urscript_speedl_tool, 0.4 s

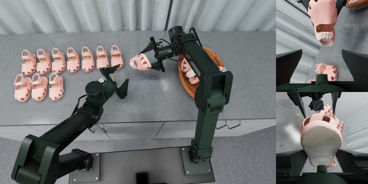R 23 633 455, -90 44 -3, -38 -73 57, 59. L -67 635 383, 53 17 83, 41 80 -43, 83. Camera 823, 0 91 41, 100 0 0

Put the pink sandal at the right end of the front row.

speedl(in_tool([0.003, 0.005, 0.012, -0.06, 0.08, 0.02]), a=5) # right
rq_move(93) # right
speedl(in_tool([0.010, 0.001, 0.009, 0.02, 0.02, -0.08]), a=5) # left
rq_move(0) # left
